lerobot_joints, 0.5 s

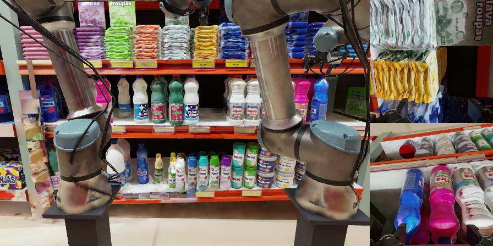R joints 38 -115 123 -134 -62 -35, 467 -528 262, 69 -11 -72, 14 99 -1, 87. L joints 10 -102 100 -141 -24 56, 448 -25 515, 96 -17 -24, 24 -4 97, 87. Camera -582 26 279, 97 4 -23, 4 -100 0
{"right_j1.pos": 37.7, "right_j2.pos": -114.8, "right_j3.pos": 123.3, "right_j4.pos": -133.7, "right_j5.pos": -61.7, "right_j6.pos": -35.0, "right_grip.pos": 99, "left_j1.pos": 10.0, "left_j2.pos": -102.2, "left_j3.pos": 100.0, "left_j4.pos": -141.3, "left_j5.pos": -24.2, "left_j6.pos": 56.1, "left_grip.pos": 99}

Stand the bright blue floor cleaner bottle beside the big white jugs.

{"right_j1.pos": 30.8, "right_j2.pos": -102.1, "right_j3.pos": 135.6, "right_j4.pos": -172.1, "right_j5.pos": -52.2, "right_j6.pos": -28.0, "right_grip.pos": 100, "left_j1.pos": 10.0, "left_j2.pos": -102.2, "left_j3.pos": 100.0, "left_j4.pos": -141.3, "left_j5.pos": -24.2, "left_j6.pos": 56.1, "left_grip.pos": 100}
